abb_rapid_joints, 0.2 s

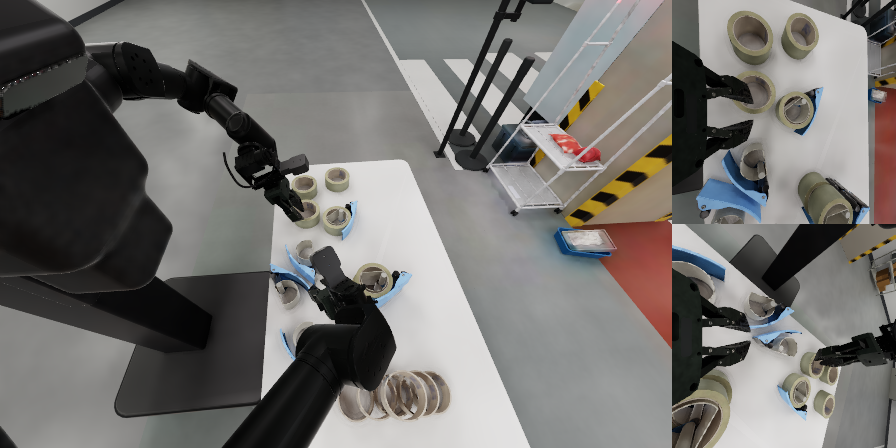R joints -65 -40 93 -86 -24 0 62, 380 -38 84, -32 55 -77, 86 51 0, 18. L joints -2 64 -34 -134 109 32 71, 326 222 79, 40 1 -91, 1 -100 -1, 34. Camera 403 -301 717, 5 60 -80, 100 -7 0
T_ROB_R: MoveAbsJ [-64.9,-40.5,93.4,-86.0,-24.1,0.4,61.6], vmax, fine, tool0;
T_ROB_R: g_MoveTo 18.3;
T_ROB_L: MoveAbsJ [-2.2,64.0,-33.8,-133.9,109.1,32.5,71.3], vmax, fine, tool0;
T_ROB_L: g_MoveTo 33.7;

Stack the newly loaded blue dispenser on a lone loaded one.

T_ROB_R: MoveAbsJ [-63.3,-40.8,91.6,-81.5,-21.0,-7.0,67.2], vmax, fine, tool0;
T_ROB_L: g_MoveTo 34.1;
